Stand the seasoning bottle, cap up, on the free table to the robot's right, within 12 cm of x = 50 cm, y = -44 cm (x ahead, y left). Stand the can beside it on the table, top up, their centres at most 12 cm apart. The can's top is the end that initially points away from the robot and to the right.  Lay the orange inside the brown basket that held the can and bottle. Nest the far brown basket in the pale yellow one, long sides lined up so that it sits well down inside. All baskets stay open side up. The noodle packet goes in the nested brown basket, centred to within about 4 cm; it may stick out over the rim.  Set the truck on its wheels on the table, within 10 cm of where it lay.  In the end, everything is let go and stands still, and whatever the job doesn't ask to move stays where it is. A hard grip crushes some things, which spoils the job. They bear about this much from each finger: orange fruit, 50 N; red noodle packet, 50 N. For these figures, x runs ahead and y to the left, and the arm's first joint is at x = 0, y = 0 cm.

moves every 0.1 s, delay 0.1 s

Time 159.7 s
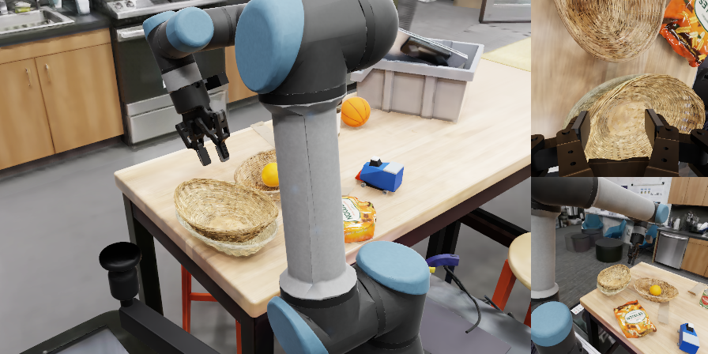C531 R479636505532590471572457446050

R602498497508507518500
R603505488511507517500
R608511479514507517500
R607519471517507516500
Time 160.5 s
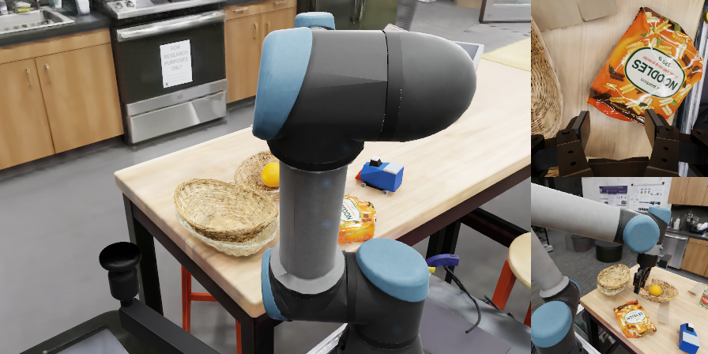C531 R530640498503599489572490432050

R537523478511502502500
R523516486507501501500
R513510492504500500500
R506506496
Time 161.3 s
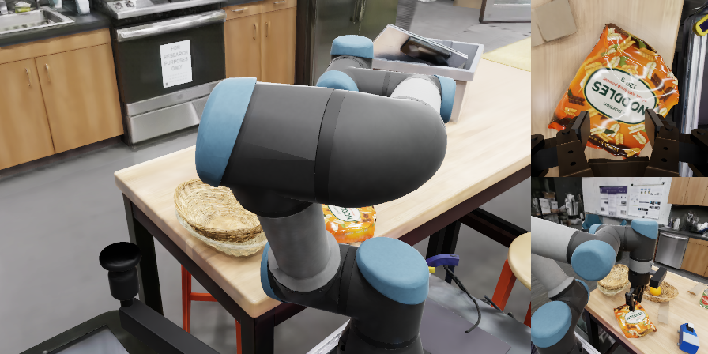C531 R541647492500600500571500429050

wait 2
R500507500499503501500
R501513500499506501500
R502518499500509500500
R502521499500510500500
R502518499500509500500
R502519500500507500500
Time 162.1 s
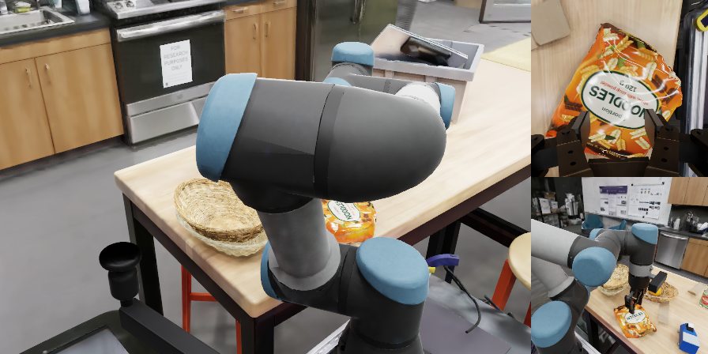C531 R541650492500600500567500426050

R501520500500505500500
R501522500500504500500
R501523500500504500500
R501524500500504500500
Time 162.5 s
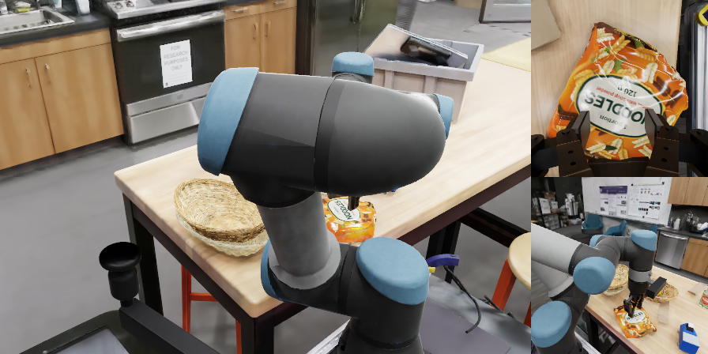C531 R542655492500600500563500423050

R503518500
R505513500
R510507499500497500500
R515504499499492500500
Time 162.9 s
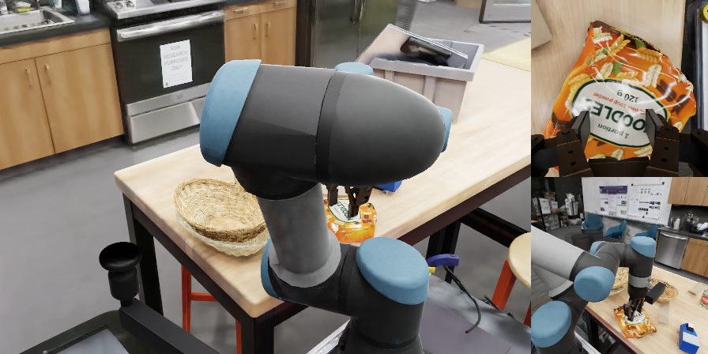C531 R542660492500600500561500421050

R519502499499487500500
R518501499499487500500
R519501499500486500500
R521501499500485500500
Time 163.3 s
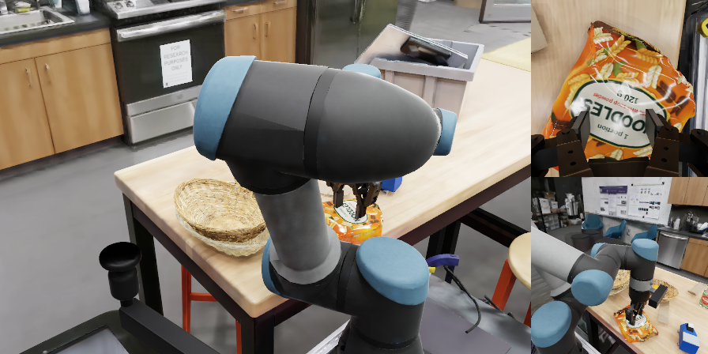C531 R546660492500600500568500427050

R522501499500484500500
R521500499500485500500
R522500499500485500500
R522500499500485500500
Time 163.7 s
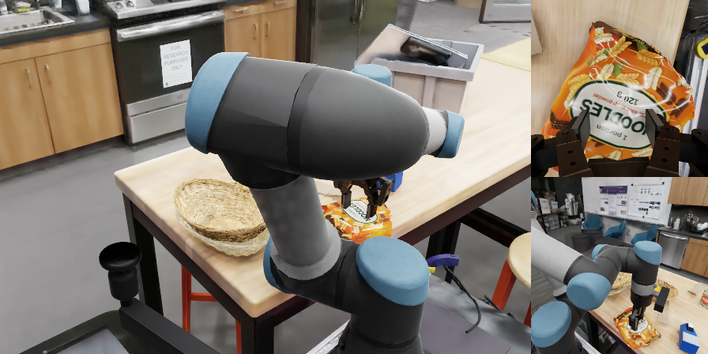C531 R551660492500600500577500436050

R523500499500484500500
R521500499500485500500
R521500499500485500500
R521500499499485500500
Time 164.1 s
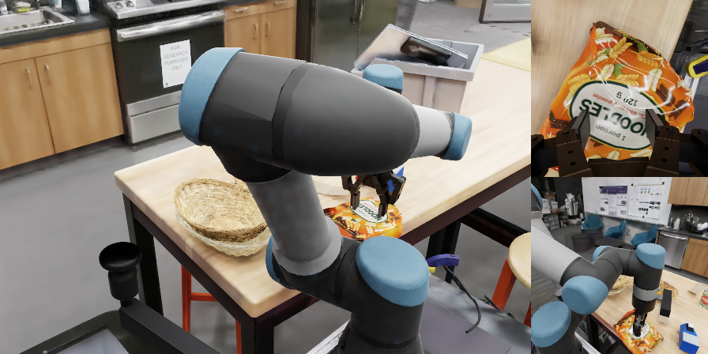C531 R557660492500600500584500446050

R522500499499485500500
R522500499499485500500
R517492499500489500510
R513483499500493500510
